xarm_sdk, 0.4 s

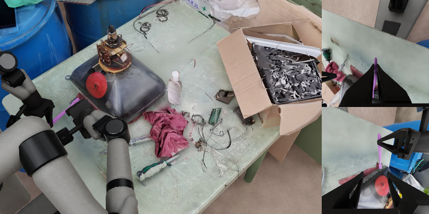R 274 2 127, 0 71 -71, 0 71 71, 59. L 207 88 68, 3 -40 -92, -22 89 -39, 6. Camera 5 -628 1086, 41 41 -82, 70 -71 0
right.set_servo_cartesian([274.2, 2.0, 127.3, 135.1, 0.1, -179.7])
right.set_gripper_position(561)
left.set_servo_cartesian([207.1, 87.6, 68.5, -156.7, -3.7, -167.6])
left.set_gripper_position(61)

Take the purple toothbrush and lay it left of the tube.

right.set_servo_cartesian([274.0, 2.1, 127.3, 135.1, 0.1, -179.7])
right.set_gripper_position(574)
left.set_servo_cartesian([207.7, 88.0, 69.5, -157.4, -3.5, -167.4])
left.set_gripper_position(0)
